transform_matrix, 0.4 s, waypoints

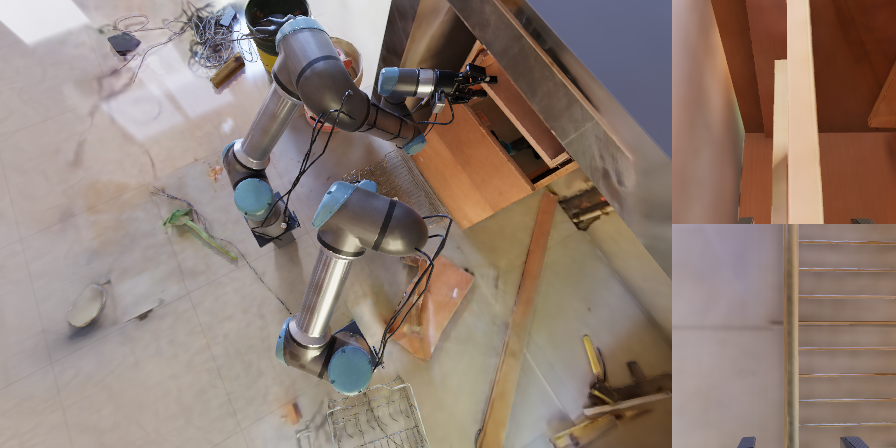R 368 151 104, 9 0 -100, 100 -4 9, 46. L 761 183 622, 82 -57 1, 1 0 -100, 51. Camera 44 -105 1309, 15 22 -96, 85 -52 1
right matrix: 0.038 0.995 0.092 0.368 0.999 -0.038 -0.004 0.151 0.000 0.092 -0.996 0.104; gripper: 0.046
left matrix: -0.568 0.010 0.823 0.761 -0.823 0.000 -0.568 0.183 -0.005 -1.000 0.008 0.622; gripper: 0.051

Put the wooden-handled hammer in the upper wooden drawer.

right matrix: 0.202 0.976 0.082 0.370 0.979 -0.205 0.020 0.050 0.036 0.076 -0.996 0.163; gripper: 0.045
left matrix: -0.568 0.003 0.823 0.765 -0.823 0.000 -0.568 0.179 -0.001 -1.000 0.003 0.621; gripper: 0.010
